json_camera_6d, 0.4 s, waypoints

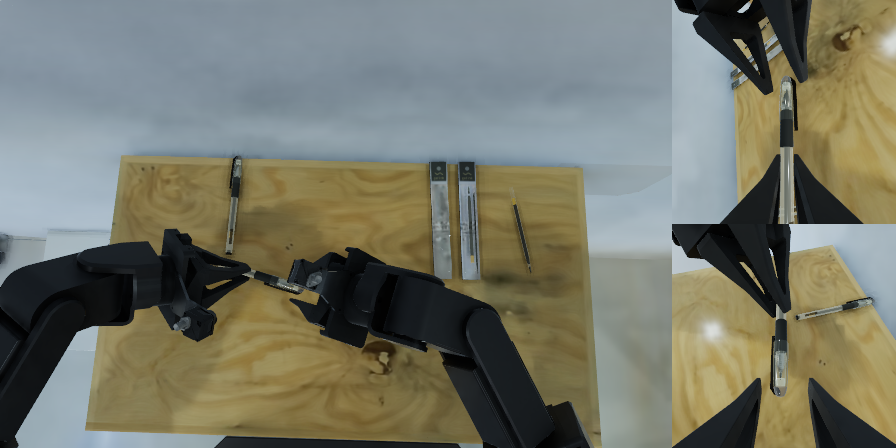R -39 77 707, -72 -7 69, 30 -93 21, 36. L -119 60 714, 81 -4 58, -23 90 37, 10. Camera 816, 0 -22 -98
{"right": {"position": [-0.039, 0.077, 0.707], "rotation": [-0.628, -0.359, -0.690, 0.299, -0.930, 0.212], "gripper": 0.036}, "left": {"position": [-0.119, 0.060, 0.714], "rotation": [0.539, 0.437, -0.721, -0.227, 0.899, 0.375], "gripper": 0.010}}

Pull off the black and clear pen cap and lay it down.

{"right": {"position": [-0.051, 0.072, 0.708], "rotation": [-0.630, -0.360, -0.688, 0.307, -0.929, 0.205], "gripper": 0.037}, "left": {"position": [-0.121, 0.058, 0.712], "rotation": [0.542, 0.447, -0.712, -0.232, 0.894, 0.385], "gripper": 0.000}}
